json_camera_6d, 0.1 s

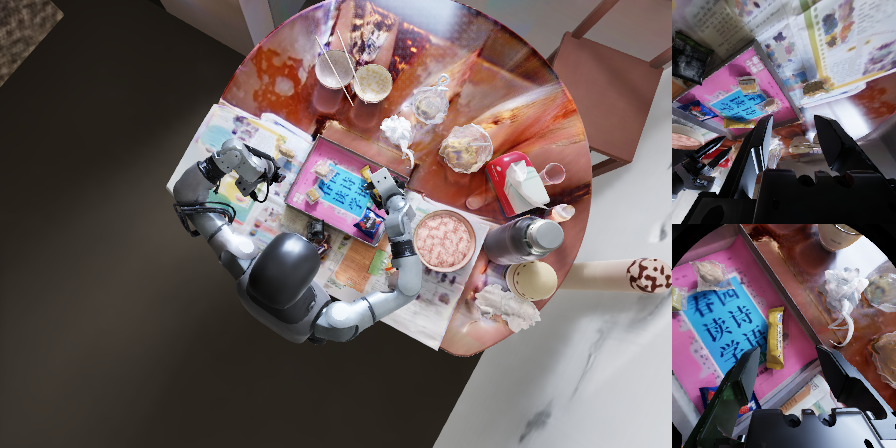R 133 -110 1252, -20 -48 86, 86 -50 -8, 63. L -158 -148 1191, 24 -11 97, -59 -81 5, 46. Camera 1320, 0 -12 -99
{"right": {"position": [0.133, -0.110, 1.252], "rotation": [-0.462, -0.726, -0.509, 0.865, -0.496, -0.078], "gripper": 0.063}, "left": {"position": [-0.158, -0.148, 1.191], "rotation": [-0.774, 0.579, 0.256, -0.587, -0.808, 0.054], "gripper": 0.046}}

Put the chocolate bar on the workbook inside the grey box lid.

{"right": {"position": [0.161, -0.081, 1.209], "rotation": [-0.462, -0.715, -0.525, 0.860, -0.505, -0.069], "gripper": 0.063}, "left": {"position": [-0.158, -0.148, 1.191], "rotation": [-0.774, 0.578, 0.257, -0.586, -0.808, 0.054], "gripper": 0.045}}
